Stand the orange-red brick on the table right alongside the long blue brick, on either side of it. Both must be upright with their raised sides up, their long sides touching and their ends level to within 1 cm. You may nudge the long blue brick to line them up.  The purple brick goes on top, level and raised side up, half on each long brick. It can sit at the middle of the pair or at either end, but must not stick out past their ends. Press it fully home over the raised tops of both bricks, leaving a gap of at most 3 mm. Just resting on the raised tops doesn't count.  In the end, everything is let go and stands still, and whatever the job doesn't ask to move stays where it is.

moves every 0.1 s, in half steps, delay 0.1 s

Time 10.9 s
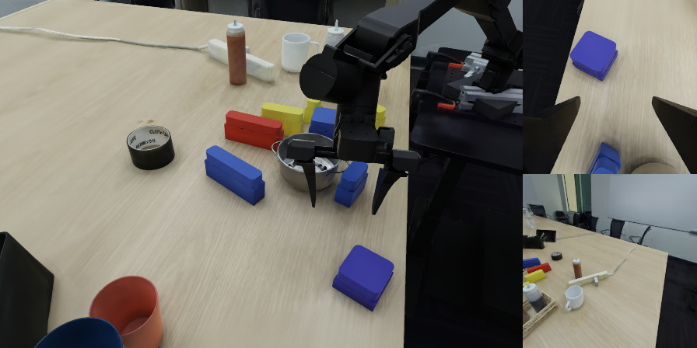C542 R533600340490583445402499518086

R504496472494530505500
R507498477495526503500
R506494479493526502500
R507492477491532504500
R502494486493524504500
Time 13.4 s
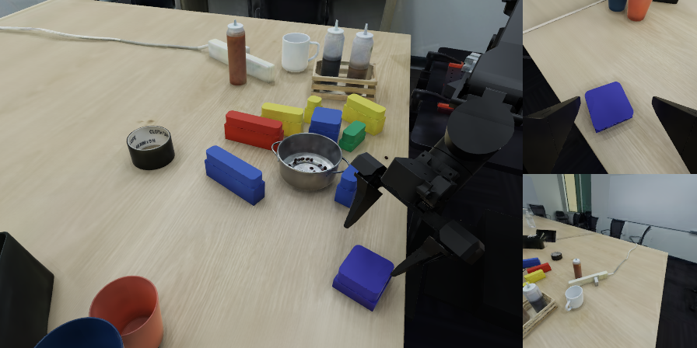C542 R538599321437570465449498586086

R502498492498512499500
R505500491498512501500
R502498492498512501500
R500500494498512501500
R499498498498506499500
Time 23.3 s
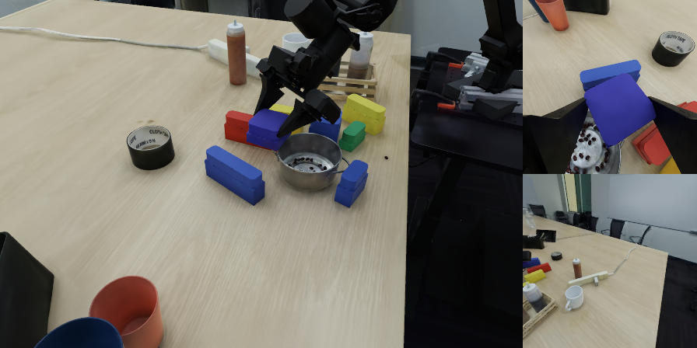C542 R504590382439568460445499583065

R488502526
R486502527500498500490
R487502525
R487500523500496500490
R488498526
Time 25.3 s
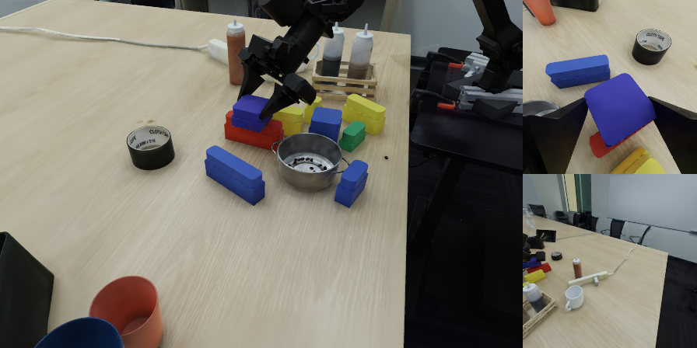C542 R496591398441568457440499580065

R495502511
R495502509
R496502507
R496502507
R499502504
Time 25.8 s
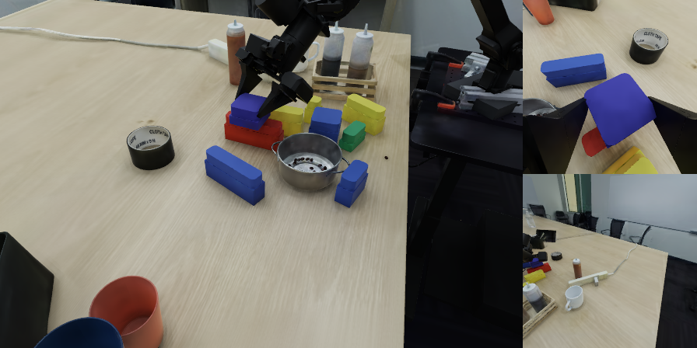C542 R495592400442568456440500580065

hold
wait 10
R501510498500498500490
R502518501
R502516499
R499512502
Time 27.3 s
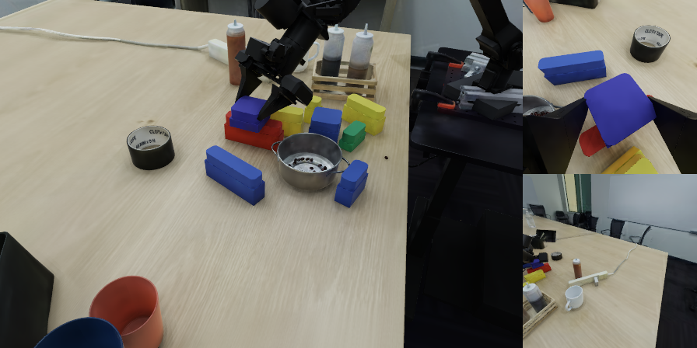C542 R495594400442568455439500579065

R501512498
R500512500
R500514500
R500514500
R502516501
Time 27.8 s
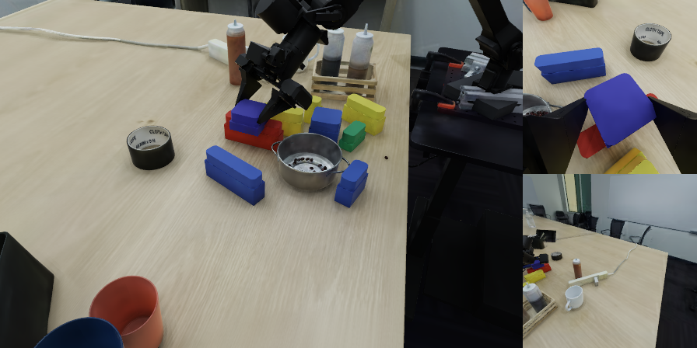C542 R495596400441568455439499579065

R502512499
R500510500
R500512500
R499512502
R502516501
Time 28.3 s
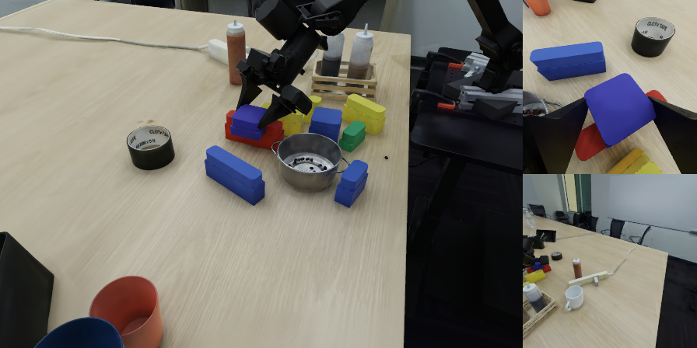C542 R495599400442568455439499579065

R502516501
R502512501
R502510501
R502510501
R502508501
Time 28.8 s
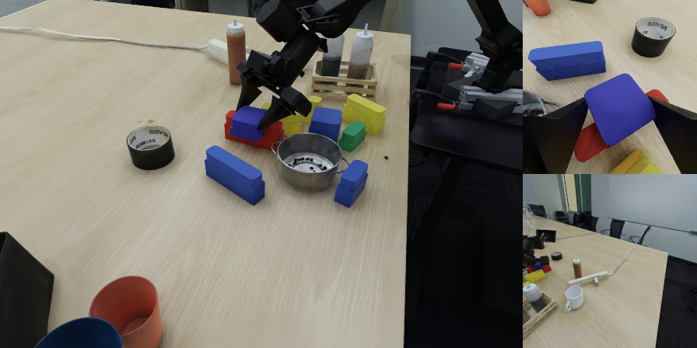C542 R495599400441567455439499579065

R502506501
R502500501
R500492500
R499492498
R498496499
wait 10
R500486500
R502476501
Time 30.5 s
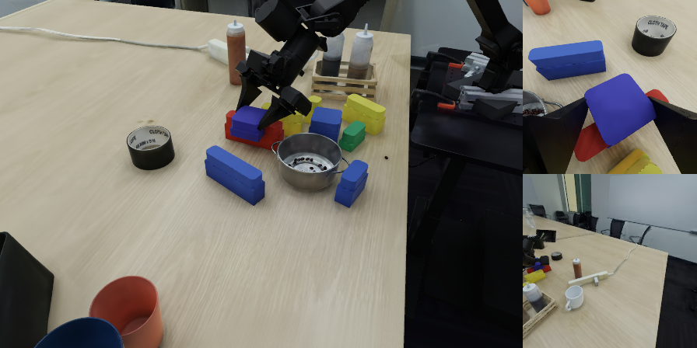C542 R495599400442568455439500579065

R500466500
R500466500
R500464500
R500468500
R499468496
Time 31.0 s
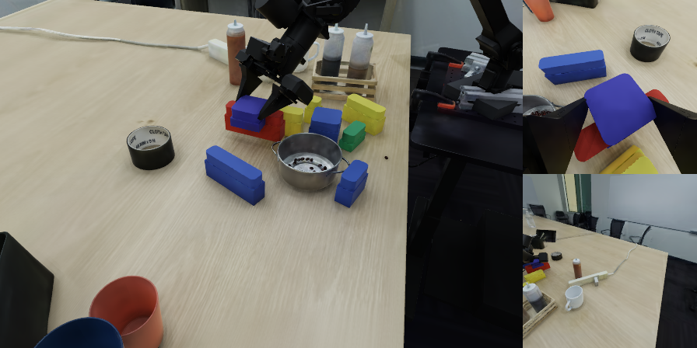C542 R495593400442569456439500579065

R499468489
R499468487499502502490
R498466487499504502490
R496468491499506502490
R499470489
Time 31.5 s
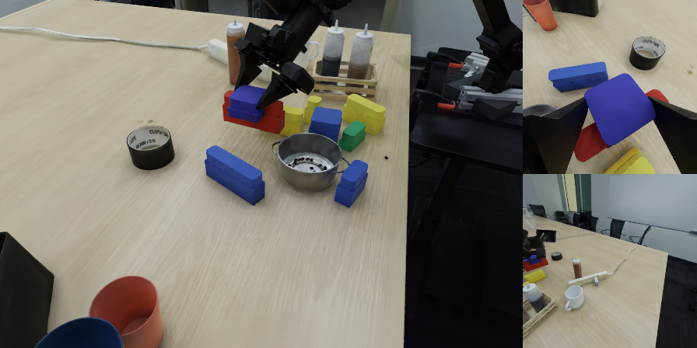C542 R495586398441568457440499580065

R499482483500506500490
R497488474499508502490
R498490470498510501490
R498492472498510499490
R498490472498510499490
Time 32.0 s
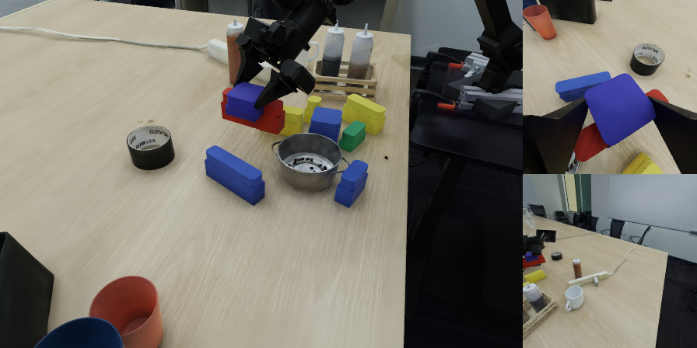C542 R494582393438568460445499584065

R497490474498510501490
R498496470499510502490
R496498472500510500490
R494498469498510499490
R495498474498510499490
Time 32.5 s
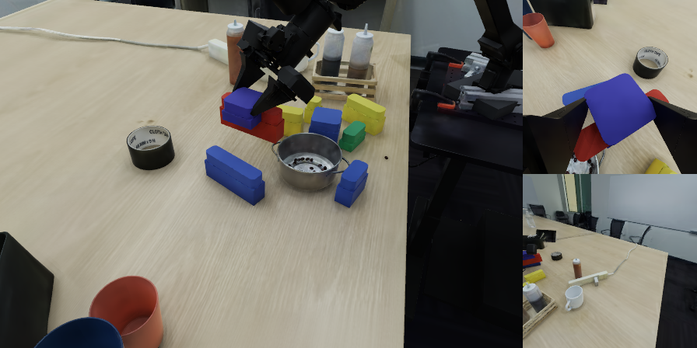C542 R493581385435568466452499588065

R495500474499510502490
R496496472499510502490
R497504474500508500490
R498510479498508499490
R497514480498506501490
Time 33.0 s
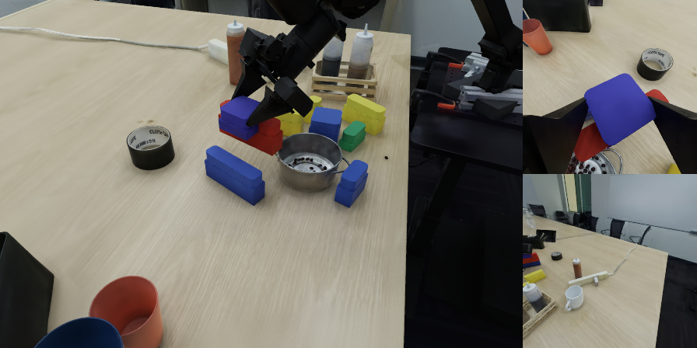C542 R493582378432568471459499591065

R497512482499506502490
R497506482499506502490
R498506485
R500506485498504499490
R499506487
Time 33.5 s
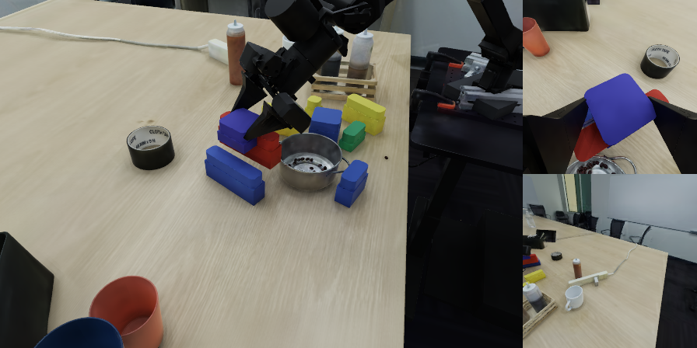C542 R492586374431567474464499593065

R498506493
R497510497
R498512499
R499508498
R499508498
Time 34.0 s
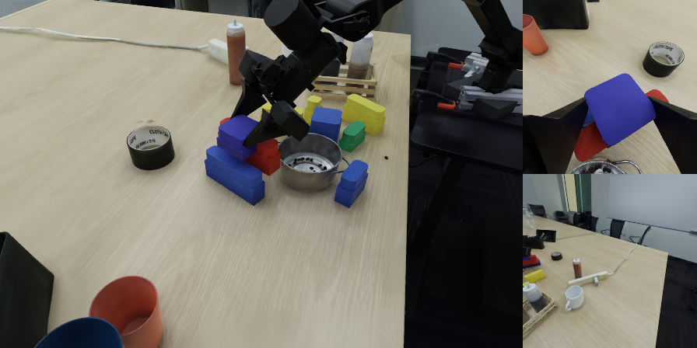C542 R492588373431567474465499594065

R499508498
R499508498
R498508499
R498506499
R498508499
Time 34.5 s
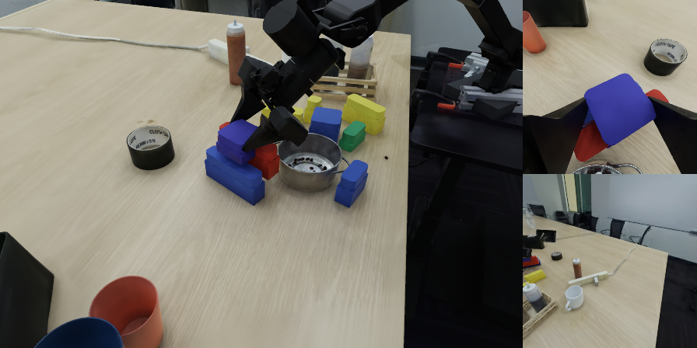C542 R491590373431567474465499594065

R498508499
R499508498
R499508498
R498504499
hold
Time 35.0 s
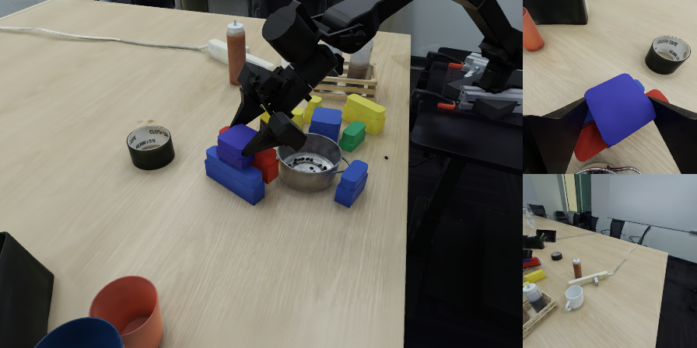C542 R491593373431567474465499594065

hold
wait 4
R497506497500502500490
R492510498
R497514497
R499512498
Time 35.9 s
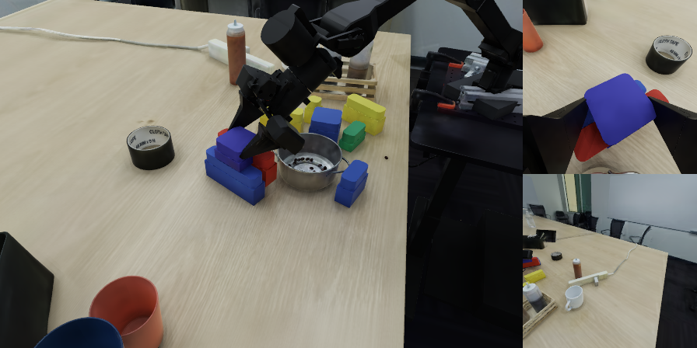C542 R490594372430567475466499594065

R499512498
R500514500
R502516501
R502516501
R504518501
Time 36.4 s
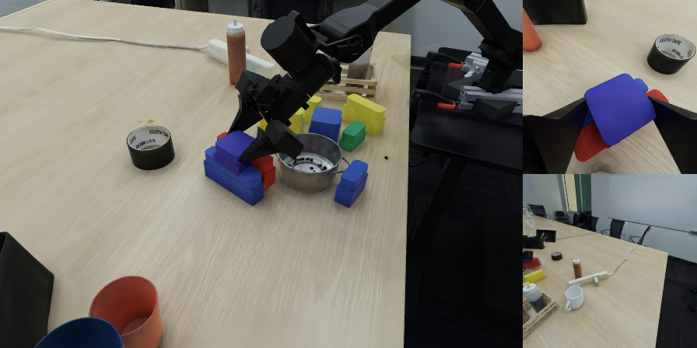C542 R490596372430566475465499594065

R502518501
R502516501
R501516502
R502516501
R504516501
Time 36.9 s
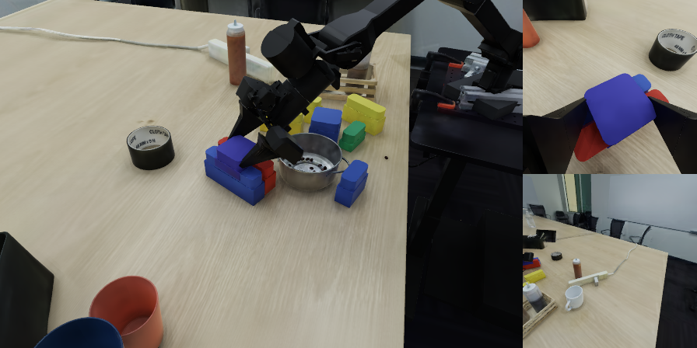C542 R490598372430566475465499594065

R504514501
R502510501
R499508502
R502508501
R501508502
R502502501
R502496501
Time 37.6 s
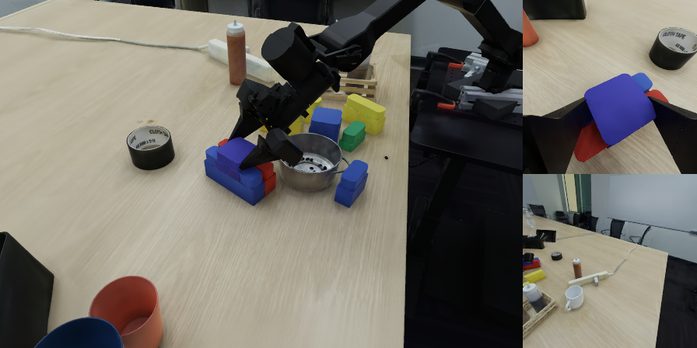C542 R490599372429566475466499594065

R500492500
hold
hold
hold
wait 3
R500500500500502500518
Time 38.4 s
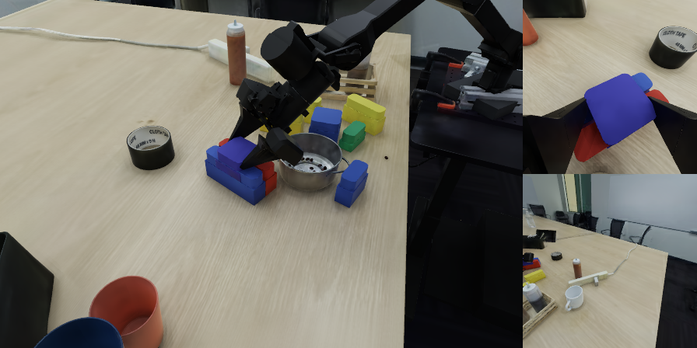C542 R490599372430567475466499594065

R500500500499500502518
R499498498499500502517
hold
hold
R499504502
